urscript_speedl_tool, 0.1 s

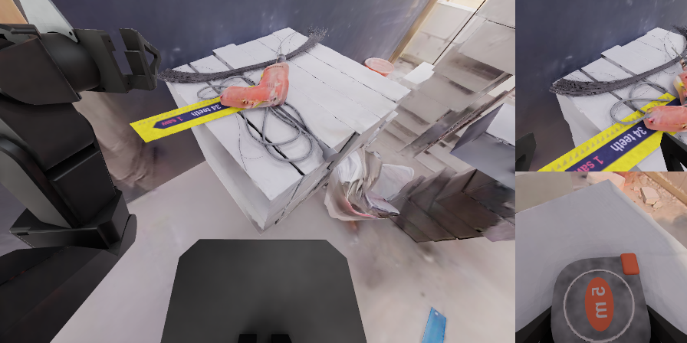R 978 318 -25, 81 59 8, 11 -2 -99, 64. L -217 135 301, 9 32 94, 100 0 -10, 99. Base. Camera 916, 0 87 50, 100 -1 0

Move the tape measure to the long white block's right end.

speedl(in_tool([0.002, -0.004, 0.001, 0.02, 0.02, -0.01]), a=5) # right
rq_move(42) # right
speedl(in_tool([0.009, -0.007, -0.005, 0.03, 0.03, 0.02]), a=5) # left
rq_move(2) # left
set_base([0.000, 0.000, 0.00])
